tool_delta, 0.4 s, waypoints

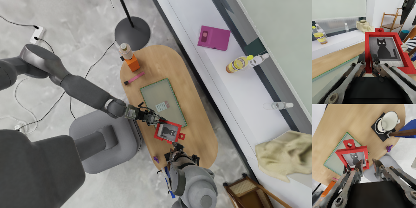R 86 592 -186, -6 100 4, -29 2 -96, 33. L 63 664 -65, 91 32 -26, -27 0 -96, 14. Camera 841, 0 100 6, 100 0 0

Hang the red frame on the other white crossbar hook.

R503502508500500500501 L501503505500500501486
